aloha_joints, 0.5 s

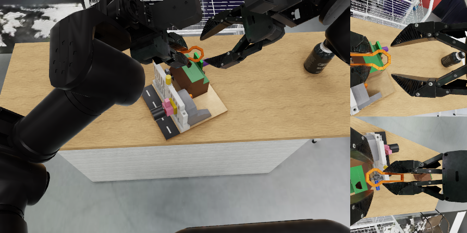R joints -77 -45 63 -99 -29 33 62, 541 -37 360, 17 69 -71, 93 12 34, 50. L joints -62 26 -48 -112 -19 68 -81, 543 11 340, 36 -52 -77, -93 -11 -36, 20. Camera 136 55 827, 45 -2 -89, -5 -100 0
[-1.077, 0.446, -0.836, -1.951, -0.326, 1.187, -1.415, 0.21, -1.351, -0.780, 1.107, -1.735, -0.499, 0.576, 1.080, 0.53]

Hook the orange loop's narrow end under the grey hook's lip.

[-1.120, 0.309, -0.840, -1.637, -0.298, 1.277, -1.403, 0.00, -1.432, -0.952, 1.092, -2.060, -0.448, 0.873, 0.952, 0.53]
